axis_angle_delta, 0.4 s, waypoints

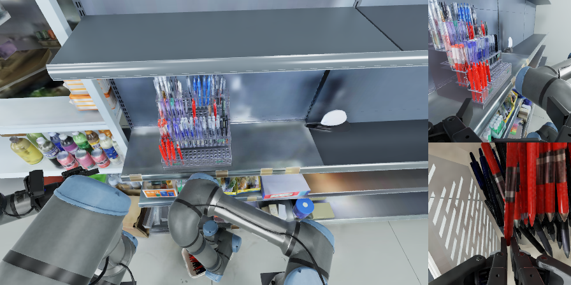R 235 -74 106, -26 -8 -96, 97 -1 -26, 6. L 326 290 884, 41 -89 -18, -91 -42 0, 88. Camera -44 -58 1525, 62 -3 -78, -5 -100 -1

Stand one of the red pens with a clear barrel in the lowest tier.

right position: 2.1 -2.0 3.0; rotation: 0.01 -1.00 0.06 11.2; gripper: 0.0
left position: 0.0 0.0 0.0; rotation: -0.82 -0.39 0.42 0.1; gripper: 8.8
